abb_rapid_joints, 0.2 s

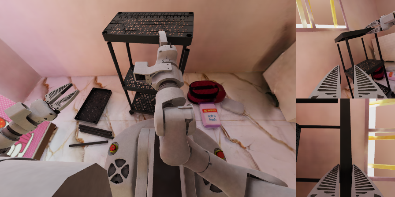R joints -50 -13 -66 -133 -132 -51 55, 487 28 697, 100 8 0, 0 1 100, 35. L joints 101 55 -17 -74 -70 -57 -65, 353 424 545, 79 -62 4, -58 -77 -27, 39. Base. Head 5 56. Camera 39 32 950, 56 9 -83, 7 -100 -6
T_ROB_R: MoveAbsJ [-49.8,-13.2,-65.9,-132.7,-131.6,-51.0,54.7], vmax, fine, tool0;
T_ROB_R: g_MoveTo 35.3;
T_ROB_L: MoveAbsJ [100.9,54.7,-17.4,-73.7,-70.0,-57.2,-65.3], vmax, fine, tool0;
T_ROB_L: g_MoveTo 38.9;
Set_base [0.0,0.0,0.0];
Set_head [5.5,55.6];

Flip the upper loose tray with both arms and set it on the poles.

T_ROB_R: MoveAbsJ [-50.0,-13.2,-65.9,-132.6,-131.5,-51.3,54.4], vmax, fine, tool0;
T_ROB_R: g_MoveTo 0.0;
T_ROB_L: MoveAbsJ [101.0,54.8,-17.5,-73.7,-70.1,-57.2,-65.1], vmax, fine, tool0;
T_ROB_L: g_MoveTo 40.4;
Set_head [5.5,55.4];
